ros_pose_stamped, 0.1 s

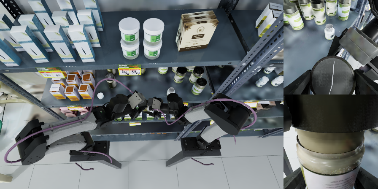R 200 -10 96, 28 89 -35, 95 -21 22, 57. L 189 14 172, 48 -73 -48, -84 -54 -2, 54. Camera -158 25 905, 48 -2 -88, -4 -100 0
right_pose: {position: {x: 0.2001, y: -0.0103, z: 0.0957}, orientation: {x: -0.598, y: -0.563, z: -0.497, w: 0.280}}
right_gripper: {position: 0.0567}
left_pose: {position: {x: 0.1890, y: 0.0144, z: 0.1720}, orientation: {x: 0.754, y: -0.415, z: 0.451, w: 0.235}}
left_gripper: {position: 0.0541}

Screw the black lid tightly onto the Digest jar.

right_pose: {position: {x: 0.1989, y: -0.0092, z: 0.0986}, orientation: {x: -0.591, y: -0.565, z: -0.501, w: 0.285}}
right_gripper: {position: 0.0426}
left_pose: {position: {x: 0.1867, y: 0.0170, z: 0.1637}, orientation: {x: 0.760, y: -0.418, z: 0.440, w: 0.232}}
left_gripper: {position: 0.0402}
